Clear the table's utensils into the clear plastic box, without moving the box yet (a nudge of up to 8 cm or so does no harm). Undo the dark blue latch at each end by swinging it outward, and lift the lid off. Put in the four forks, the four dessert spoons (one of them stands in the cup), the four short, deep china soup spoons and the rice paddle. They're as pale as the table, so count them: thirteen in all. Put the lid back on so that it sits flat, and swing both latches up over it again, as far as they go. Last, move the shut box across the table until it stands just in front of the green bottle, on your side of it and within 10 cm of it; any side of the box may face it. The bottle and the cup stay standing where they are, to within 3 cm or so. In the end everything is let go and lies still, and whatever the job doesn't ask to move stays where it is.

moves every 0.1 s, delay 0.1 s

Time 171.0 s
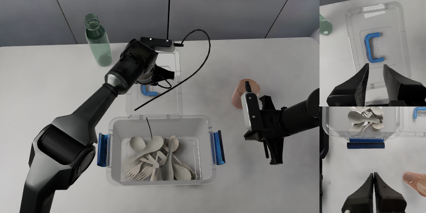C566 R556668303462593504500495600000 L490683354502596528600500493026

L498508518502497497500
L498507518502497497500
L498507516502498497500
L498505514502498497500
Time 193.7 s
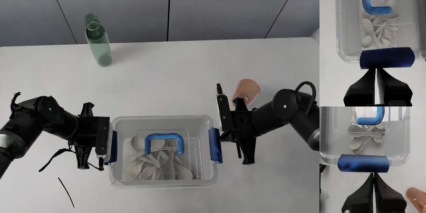C566 R542672303462592501498499600000 L463674301539592501503499400000

R503454501507503501500 L479460499505500500500
R502469500505503501500 L485472498505499500500
R501486499 L493484499504499501500
R501491500 L496487500504499501500
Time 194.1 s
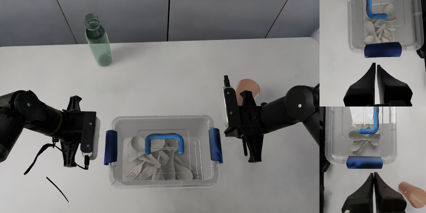C566 R542662303461592507501493600000 L459663301540591505504503400000

R501491501502501500500 L496488500504499501500
R501491501503501500500 L496488500504499501500
R500491501503501500500 L497489500504499501500
R500492501 L497492500
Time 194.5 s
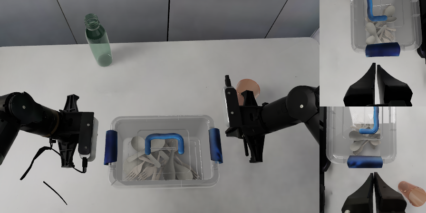C566 R543661303461592507501492600000 L458660301540591508504507400000

R499494501 L497494501
R499494501 L497496501
R499494501 L498496501
R499494501 L498496501
R499495501 L497496501
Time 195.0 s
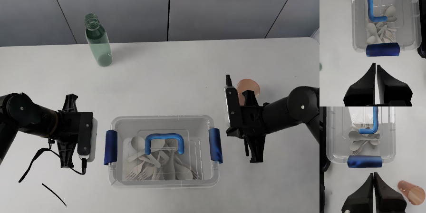C566 R543660303461592508502492600000 L458659301540591510505509400000

R499497501 L498497500
L499498499
L499499500
hold
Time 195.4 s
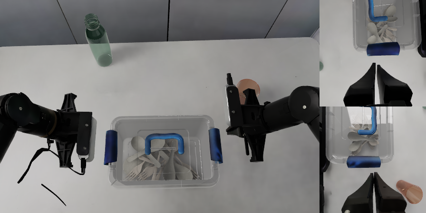C566 R543659304461592510502490600000 L458659301539591511505509401000

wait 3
R503513494498500500540 L493500500499492499540
R507526489496499500540 L486498500499483498540
R509537484493498500540 L482498499498477498539
R510541484493498500528 L480499499498475498519
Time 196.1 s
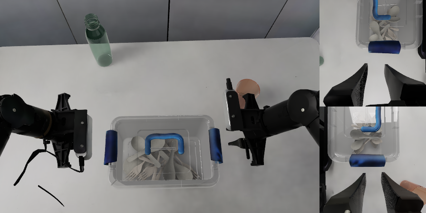C566 R544663301462592506501494600038 L455657301539591514515509401038

R507533489495499500515 L480499501499475498505
R504525493496499500505 L479499502499475498500
R502514497 L479499502500474497500
R500509499 L478499501500474497500
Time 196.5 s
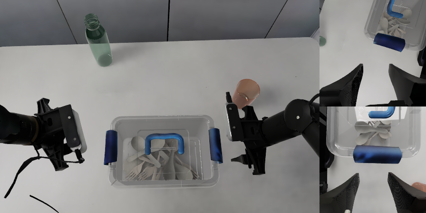C566 R546672297463593500499499600059 L448656300536591522541506409050

R500506500 L478499501500474498500
R500506500 L478499502500475498500
R500506500 L478499502500475498500
R500506500 L478499502501474498500
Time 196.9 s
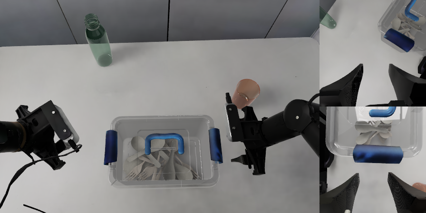C566 R546672297462593500498499600059 L441655300531590531565504424050

R500504499 L478499502501474498500
R500503499 L478499502501474497500
L477499502501474497500
L477499502502474498500
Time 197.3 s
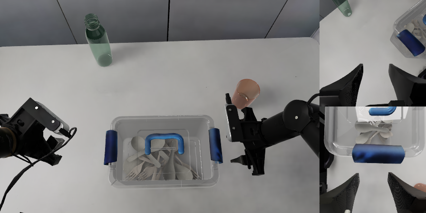C566 R546674297462592499499500600059 L435654300523589539584502446050

L477498502502474498500
L477498502502474498500
L483499502502482499500
L485500502502484499500
